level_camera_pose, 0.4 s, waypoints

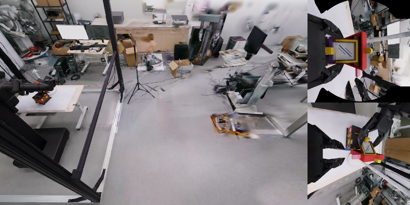R -1569 1490 1641, -53 77 35, 25 -25 94, 35. L -1721 1513 1638, 22 55 80, 97 0 -26, 98. Camera 1713, 0 74 67, 100 0 0
R108873660447577535525475594035 L070878659522555580597500474098

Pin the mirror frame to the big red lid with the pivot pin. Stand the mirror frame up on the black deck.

R106902656443565550524455586036 L070878659522555581597500474056
